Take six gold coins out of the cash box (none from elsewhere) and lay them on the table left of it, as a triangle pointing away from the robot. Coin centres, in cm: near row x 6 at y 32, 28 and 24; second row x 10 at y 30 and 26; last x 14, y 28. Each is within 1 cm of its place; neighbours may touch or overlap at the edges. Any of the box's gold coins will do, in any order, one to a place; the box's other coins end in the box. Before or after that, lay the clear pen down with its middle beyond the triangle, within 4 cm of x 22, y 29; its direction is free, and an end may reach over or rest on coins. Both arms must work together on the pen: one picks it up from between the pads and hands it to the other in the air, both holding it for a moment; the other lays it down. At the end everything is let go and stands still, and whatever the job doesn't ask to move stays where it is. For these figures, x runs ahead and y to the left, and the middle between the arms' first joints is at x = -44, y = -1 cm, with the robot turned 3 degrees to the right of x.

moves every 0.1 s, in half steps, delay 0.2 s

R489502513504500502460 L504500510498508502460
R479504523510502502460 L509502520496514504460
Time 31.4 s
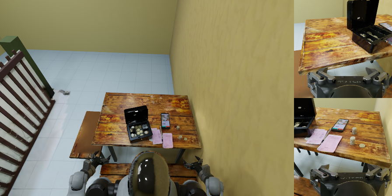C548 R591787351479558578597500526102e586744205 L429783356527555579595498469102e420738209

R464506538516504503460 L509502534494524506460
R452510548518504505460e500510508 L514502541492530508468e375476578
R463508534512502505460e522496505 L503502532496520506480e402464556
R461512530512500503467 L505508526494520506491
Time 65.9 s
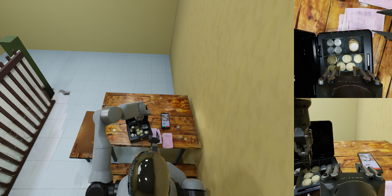C548 R525780405505529596600499495039e598776284 L494788412500600500520500402035e452657356

L504518506
L502516504
L504512502
L504512502
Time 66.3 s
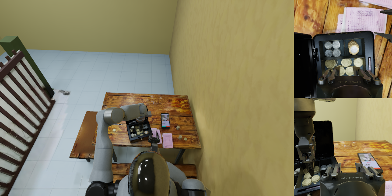C548 R525780405505529596600499495039e598776284 L496793412500600500520500402035e454660358

L504512502
L504512502
L504510502
L504504502
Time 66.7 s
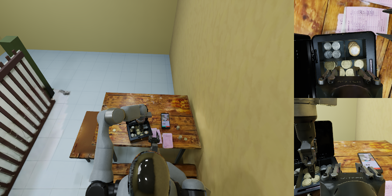C548 R525780405505529596600499495039e598776284 L497796413500600500520500402035e455662359

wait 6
L500506500
L500510500
L500514498
L500512500
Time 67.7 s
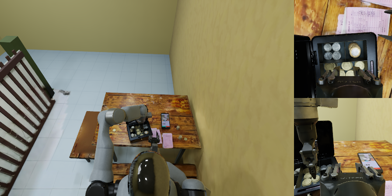C548 R525780405505529596600499495039e598776284 L497797413500600500520500402035e456663359

L498512500
L498508500
L498506500
L498506500
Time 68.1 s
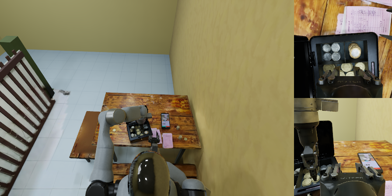C548 R525780405505529596600499495039e598776284 L497799413500600500520500402035e456665360

L498506500
L498504500
L498504500
L498506500
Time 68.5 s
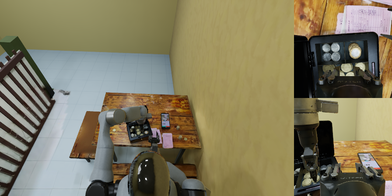C548 R525780405505529596600499495039e598776284 L497800413500600500520500402035e456665360

L498506500
L500500500
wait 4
L498500500500500500466
L498500500500500500466
L498500500500500500473
L498500500500500500473
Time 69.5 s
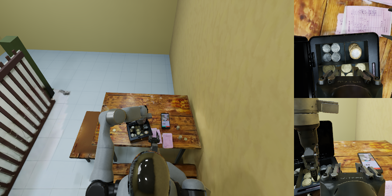C548 R525780405505529596600499495039e598776284 L498800413500600500520500402028e456666360

L498500500500500500473
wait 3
L498478500
L498456500
L484430501
L472416495
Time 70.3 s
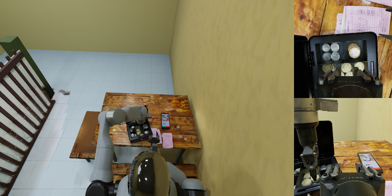C548 R525780405505529596600499495039e598776284 L497797413500600500520500402028e455663359

L450444494500504500490
L435482489500508502490
L429502481498508502490
L435498485500508500490
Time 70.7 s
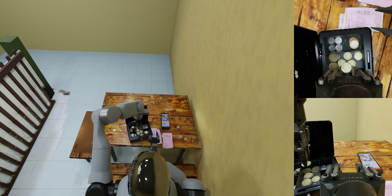C548 R525780405505529596600499495039e598776284 L490785412501600501518501402028e450654354

L431496487500508500490
L431498485500508500490
L431500487500508500490
L431502487498508500490
